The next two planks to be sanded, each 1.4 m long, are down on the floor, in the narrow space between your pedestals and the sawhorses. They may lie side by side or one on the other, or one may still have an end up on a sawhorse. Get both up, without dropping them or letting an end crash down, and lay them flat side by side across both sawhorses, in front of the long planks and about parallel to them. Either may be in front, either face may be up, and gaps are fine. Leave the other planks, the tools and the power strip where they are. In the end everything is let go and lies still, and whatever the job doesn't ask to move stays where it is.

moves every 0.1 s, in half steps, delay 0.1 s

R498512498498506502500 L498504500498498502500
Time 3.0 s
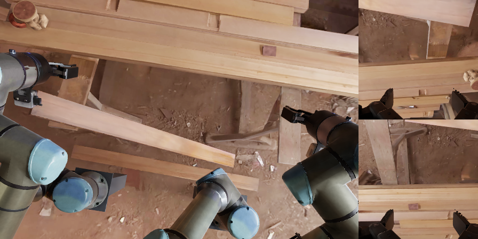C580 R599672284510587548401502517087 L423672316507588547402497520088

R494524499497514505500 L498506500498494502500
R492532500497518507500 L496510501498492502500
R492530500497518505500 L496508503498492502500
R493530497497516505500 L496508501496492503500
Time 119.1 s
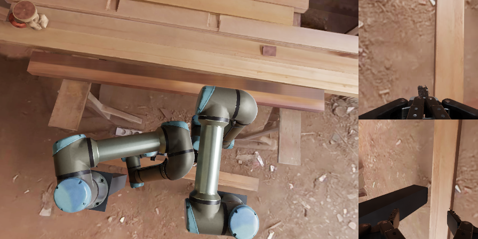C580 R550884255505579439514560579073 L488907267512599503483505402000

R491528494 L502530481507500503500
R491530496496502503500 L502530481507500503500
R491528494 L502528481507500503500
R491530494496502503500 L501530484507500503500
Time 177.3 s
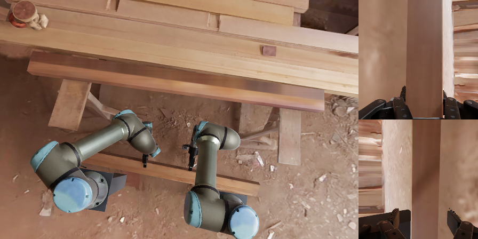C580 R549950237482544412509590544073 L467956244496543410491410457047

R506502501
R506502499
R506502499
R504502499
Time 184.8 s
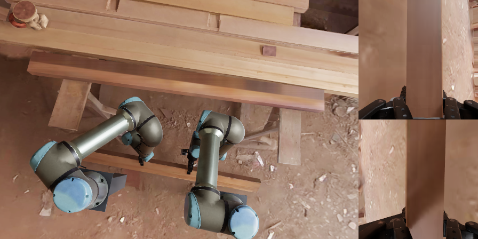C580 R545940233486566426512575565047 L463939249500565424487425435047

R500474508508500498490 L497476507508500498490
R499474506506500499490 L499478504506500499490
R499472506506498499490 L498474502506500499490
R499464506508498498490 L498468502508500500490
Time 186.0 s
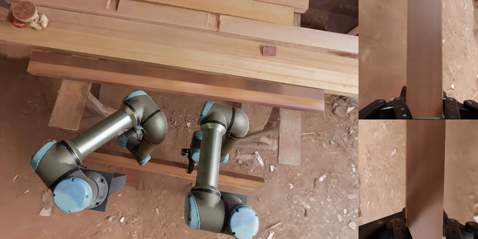C580 R545924235488574434514567572047 L462924250502572431486432428047

R501472506 L500472502
R501464506502498500490 L500466502504498499490
R501466506 L501468504
R503472504 L501474504
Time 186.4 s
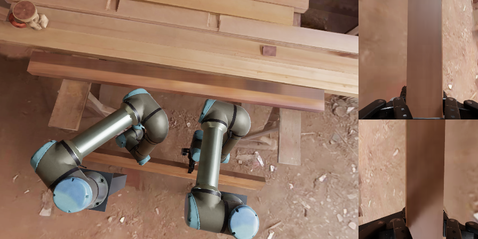C580 R545919236488575434514567573047 L462919251503573432487433427047

R502472502502500498490 L503474504502500500490
R502470502 L503472504
R503464504 L503466504504500499490
R501466506502500500490 L501468504
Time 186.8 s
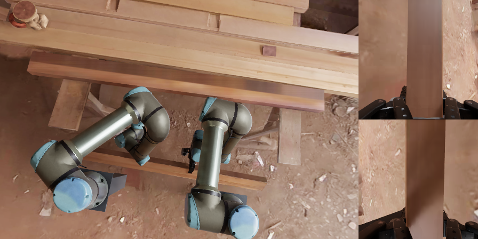C580 R545914236489575435514566574047 L463914251503574433487434426047

R501472504 L500474502
R501472504 L500474502
R501470504502498500490 L503472504502500498490
R501464506 L503466504
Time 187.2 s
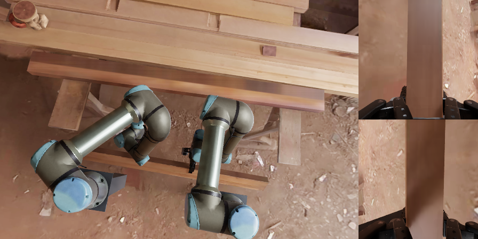C580 R545909236489576436514565574047 L463909251503575434486434426047

R503466504 L503466504504500497490
R503472504502500500490 L503472504
R503472504 L503474504
R501470504 L503472504
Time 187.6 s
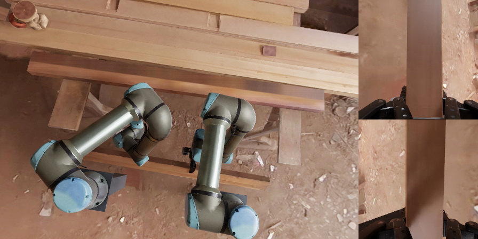C580 R546904236489577437514564576047 L463904252504576435486436425047

R501466504502500498490 L500466502502500500490
R501466504 L500466502
R501472504 L502474502
R503472505502500500490 L503474504502498500490
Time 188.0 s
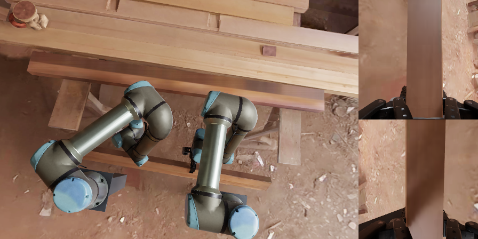C580 R546898237490577437514563576047 L463899252504576435486436424047

R501470506 L502472502
R501464504504500499490 L502466502
R501466504 L500468502502500500490
R500472502 L500474502
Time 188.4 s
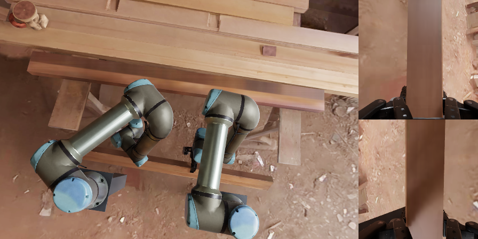C580 R546893237490579439515562577047 L463893252504577436486437424047

R501472504 L503474504
R502470502 L502470502502500500490
R502464502502498500490 L503466504
R500464502 L500466502504500499490
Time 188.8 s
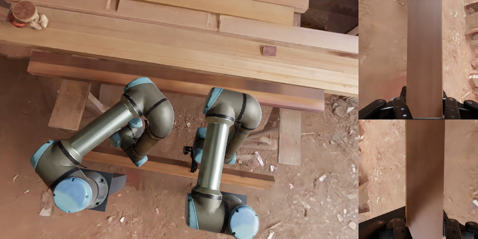C580 R546888238490579439515562577047 L463888252504577437486438423047

R500472502 L503474504
R500472502 L500474502
R500470502502500500490 L503472504
R500464502 L502466502502500498490
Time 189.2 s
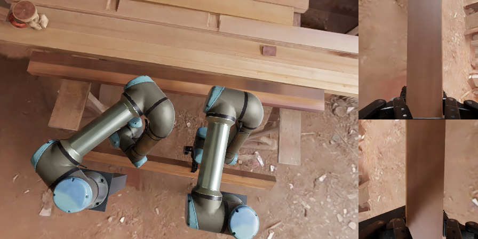C580 R546883238491579440514561578047 L463884253504578438486439422047

R500466502 L502466502
R500472502 L502474502
R502472502502500498490 L503472504502500500490
R500470502 L503472504
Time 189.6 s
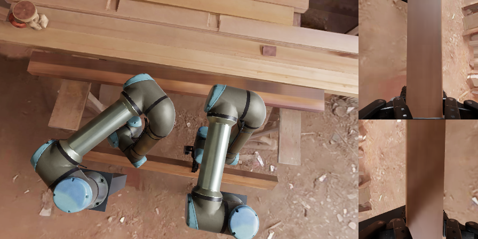C580 R546878238491580441514560579047 L463879253505578438485439422047

R500466502 L503466504504500499490
R500464502 L502466502
R500472500 L502472502
R500472502 L502474502
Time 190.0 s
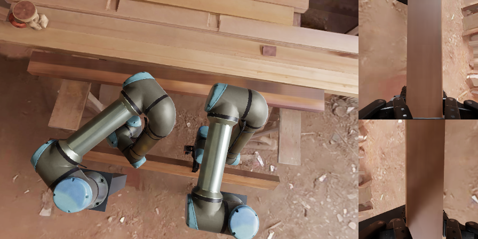C580 R546872239492581441515559579047 L463873253505579439485440421047

R500470502 L502472502
R500464502 L502466502
R500464500 L503466504
R500472500 L503474504
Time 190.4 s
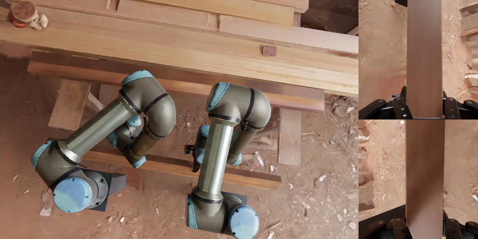C580 R546866239492581441515559579047 L463868253505579439485441421047

R500472500 L503474504
R500470500 L502472502
R500464500 L502466502
R500464500 L502466502
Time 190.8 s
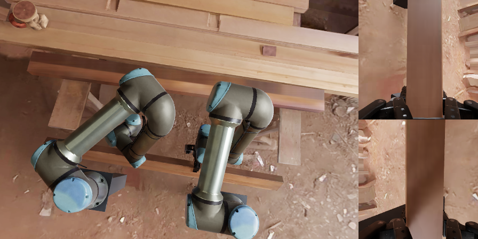C580 R546862239492581441515559579047 L463863253505579439485441421047

R500472500 L503472504
R500472500 L503472504
R500470500 L503472504500498498490
R500464500 L502466502
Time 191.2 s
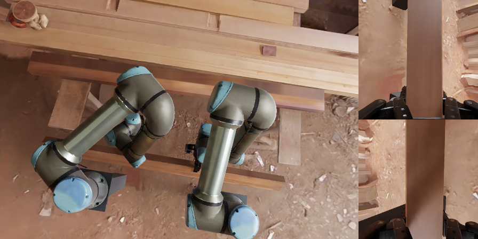C580 R546857239492581441515559579047 L463858253505579439485441421047

R500464500 L502466502
R500472500 L502472502
R500472500 L502474502498500500490
R500470500498500498490 L502472502
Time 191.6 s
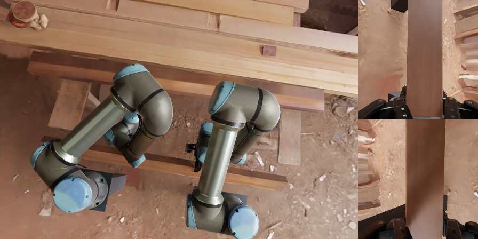C580 R546851239492581441515559579047 L464853254506579439485440421047

R500464500 L502466502
R500466500 L502466502
R500472500 L502472502
R500472500 L502472502
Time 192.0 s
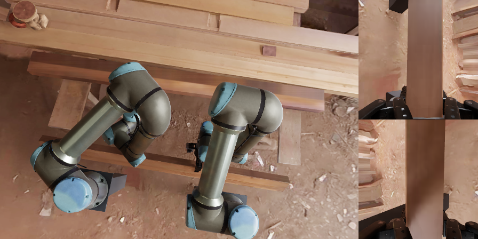C580 R546845239492580441515560579047 L464847254505579438486440422047

R500470500 L503472504
R500466500 L503466504498500498490
R500466500498500500490 L503466504
R500472500 L500472502
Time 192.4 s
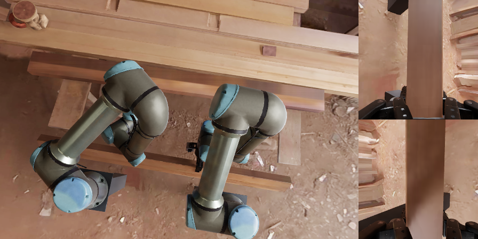C580 R546840239492580440515560578047 L464842254505578438485439422047

R500472500 L502474500
R500470500 L502472500
R500464500 L502466500
R500464500 L502466502
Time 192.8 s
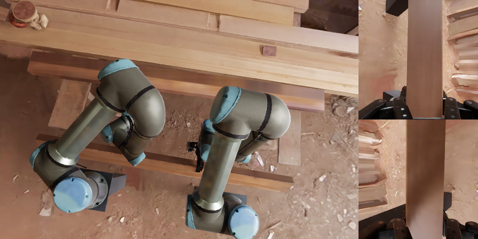C580 R546835240492580440515560578047 L464837254505578438485439422047

R500472500 L502472502
R500472500498500500490 L502474502
R500470500 L502472502
R500464500 L502466502498500498490
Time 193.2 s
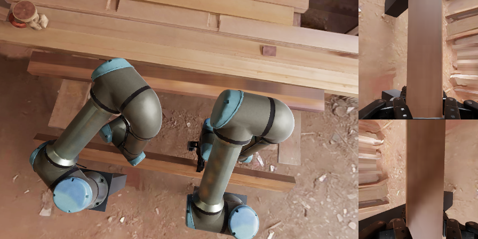C580 R546830240492579440515561578047 L464832254505578437485439422047

R500466498 L502466502
R500472498 L502474502
R502472500 L502472502
R500470500498500498490 L502470502
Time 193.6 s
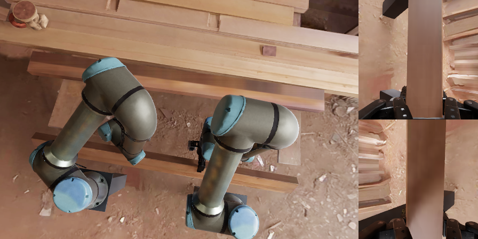C580 R546824240492579439515561578047 L464827254505577437485438423047

R500466500 L502466502
R500466500 L502468502
R500472500 L502474502
R500472500 L502472502
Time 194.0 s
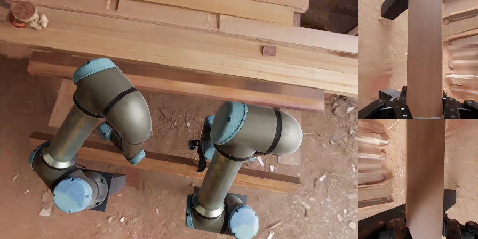C580 R547819240492579439515562577047 L464821255506577437485438423047

R500470500 L500470502
R500466500 L502466502
R500466500 L502468502498500498490
R500472498 L502474502
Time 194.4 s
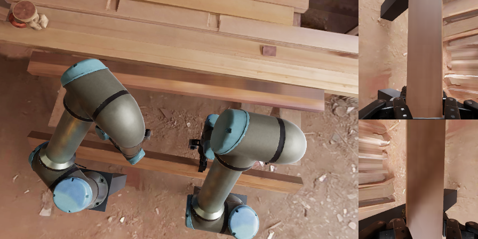C580 R546814240492579439515562577047 L464816255506577436485438423047

R500472500498500500490 L502472502
R502470500 L502470502
R502466500 L502466502
R502466500 L502468502
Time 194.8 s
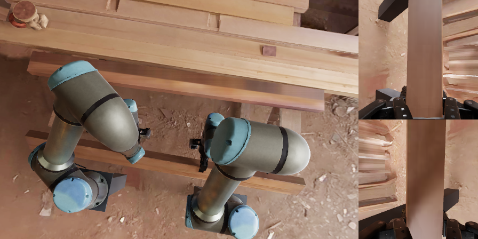C580 R547808240492578438515562577047 L464811255506576436485437424047

R500472500 L500474500
R500472500 L500474500
R500470500 L500472502
R500466500498500498490 L502466502
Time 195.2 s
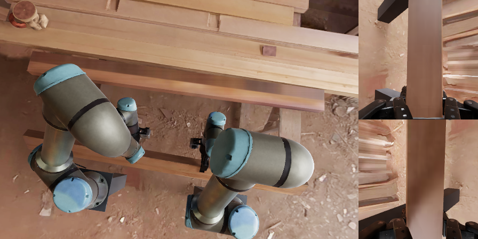C580 R547803240492578438515562577047 L464806255506576436485437424047

R500466500 L502466502
R500472500 L502474502
R500472500 L502474502498500498490
R500470500 L500472502
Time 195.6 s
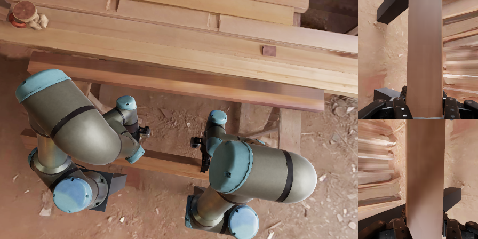C580 R547798240492577437516563576047 L464801255506576435485437424047

R500466500 L502466502
R502466502 L502466502
R502472502 L502474502
R502472502 L502474502
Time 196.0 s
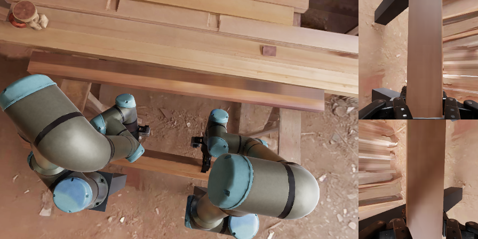C580 R546793240492577437516563576047 L464796255506575435485436425047

R502470502498500500490 L502472502
R500466502 L502466502
R500466502 L502468502
R500472500 L500474502
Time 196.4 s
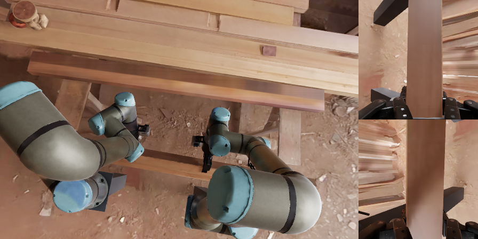C580 R547787240492577436516564575047 L464790255506575434485436425047

R500472502 L503474504
R500470500 L503472504498500500490
R502466502 L503468504
R500464500498500498490 L502466502
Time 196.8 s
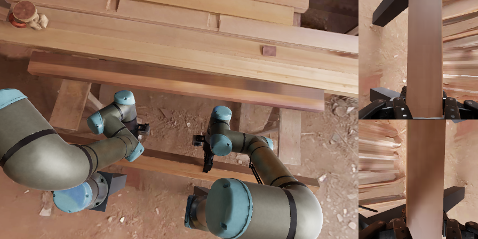C580 R547782240492577437516564575047 L464785255505575434485435426047

R500472502 L502474502
R500472502 L502474502
R502470500 L503472504
R500464500 L503466504500500498490
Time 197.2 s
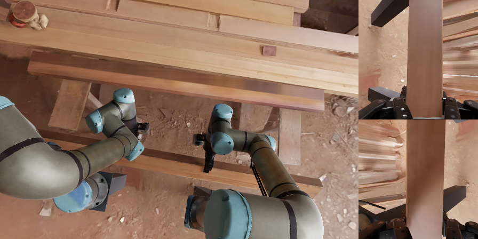C580 R547777240492576436516565575047 L464781255505575434485435426047

R500466500 L503466504
R500472502 L502474502
R502472502498498500490 L502472502498500498490
R502470502496500501490 L502472502
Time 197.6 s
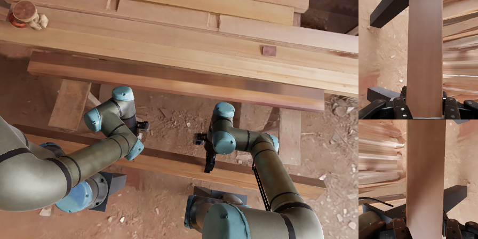C580 R547771240492576435516565574047 L464775255506574433485435426047

R502466502 L503466504496500499490
R500464502496500499490 L503466504
R500472502 L503472504
R500472502 L502472502498500500490
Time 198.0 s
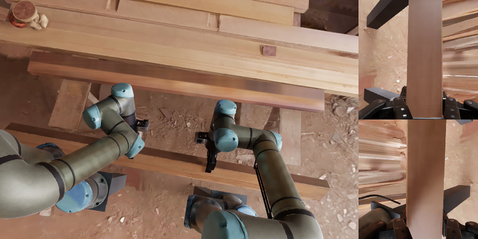C580 R547766241492574433516567573047 L464769255506573432484433427047

R502470502498500500490 L503472504
R501464504 L503466505496500501490
R501464504496500501490 L503466505
R500472500 L503472504
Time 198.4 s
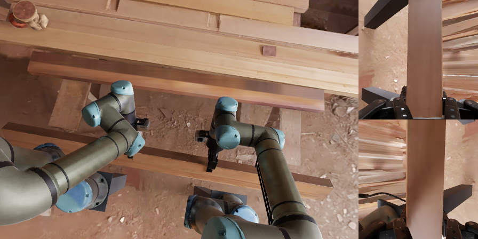C580 R547760241492573433515568572047 L465764256505571430485431429047

R500472502496500501490 L503472504498498498490
R500470502496500501490 L503472504496500499490
R501464504494500501490 L503466505494500499490
R500468502 L503468504
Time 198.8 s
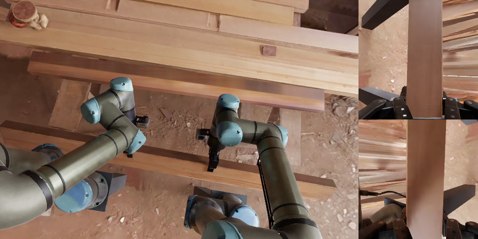C580 R547755242492571430515570570047 L465759256505569428485429431047

R500468502494500501490 L503468505496498501490
R500468502 L503468505496500501490
R500466502494500501490 L503468505494500499490
R500480500 L503480504
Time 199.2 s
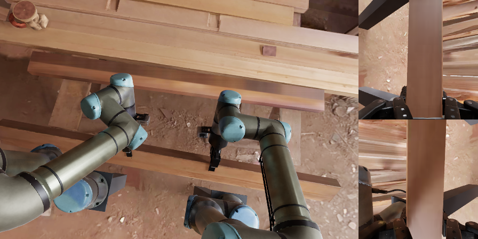C580 R547751242491569429515572568047 L465754257504568426486427433047

R500490502 L502490502
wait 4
R501498504 L503500505
R502500508 L502500512
R503500514 L503500516
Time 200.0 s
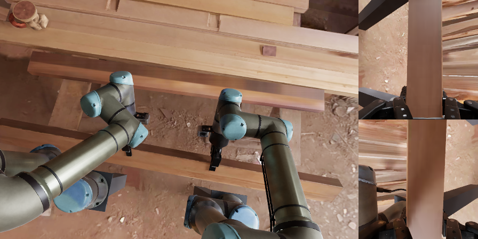C580 R547749243491569428515573567047 L465752258505566425485427434047

R502500518 L502502518
R503500522 L503502522
R503502524 L503504524
R503502526 L503502526
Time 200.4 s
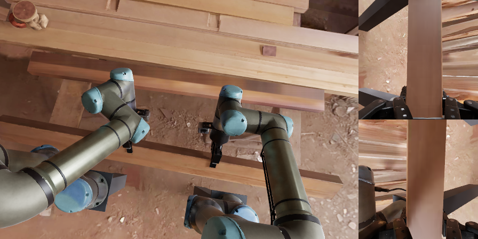C580 R548749247491569428515573567047 L466752262505567426485427434047

R503502526 L503504524
R501500526 L503502524
R501500526498500500490 L503504524498498502490
R501500526 L501502524
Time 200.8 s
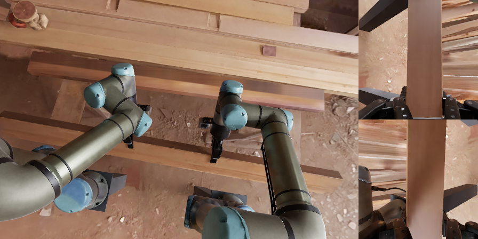C580 R549749251491568428514573567047 L466753266505567426485427434047

R501502526 L501502524
R501500524 L501502524
R503500526 L503504526
R503500524500498498490 L503504526
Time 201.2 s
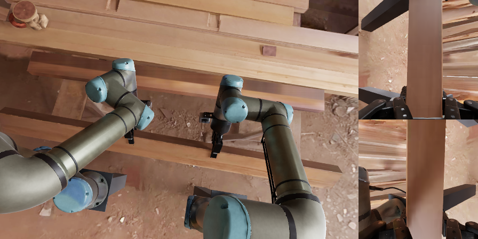C580 R549749256491568427515573567047 L467753271505566425486426434047

R503502524 L503504524
R501500524 L501502524
R501500524 L501502524
R501500526 L501504524
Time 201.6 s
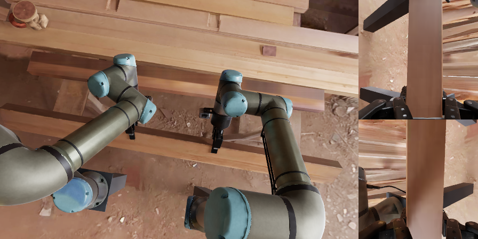C580 R550749261492568427514573567047 L468753275505566425486426434047

R503502526 L503504524
R503500526498500500490 L503504524
R501500524 L503502524498498500490
R501500524 L501504524
